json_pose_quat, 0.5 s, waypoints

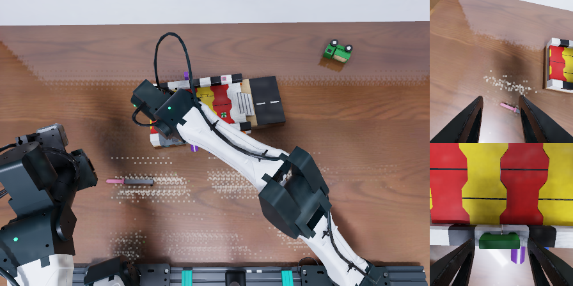R 353 130 78, 28 6 -96, 16 -99 -1, 58. L 244 337 212, 68 25 -69, 33 -94 -1, 41. Camera 54 30 794, 35 2 -93, 0 -100 -2
{"right": {"position": [0.353, 0.130, 0.078], "rotation": [0.018, -0.986, -0.079, -0.143], "gripper": 0.058}, "left": {"position": [0.244, 0.337, 0.212], "rotation": [0.071, -0.906, -0.152, -0.389], "gripper": 0.041}}

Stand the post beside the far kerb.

{"right": {"position": [0.365, 0.127, 0.124], "rotation": [0.022, -0.986, -0.074, -0.148]}, "left": {"position": [0.244, 0.338, 0.212], "rotation": [0.072, -0.906, -0.153, -0.388], "gripper": 0.042}}
